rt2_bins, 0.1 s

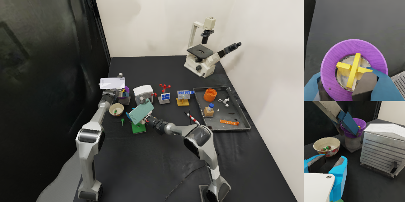R 478 151 63, 63 66 -40, 71 -70 -2, 41. L 631 226 113, 77 -1 -64, -5 -100 -4, 109. Camera -112 -6 858, 66 1 -75, 1 -100 -1

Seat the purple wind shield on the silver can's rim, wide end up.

0 128 128 128 128 128 128 188 128 128 128 128 128 128 88
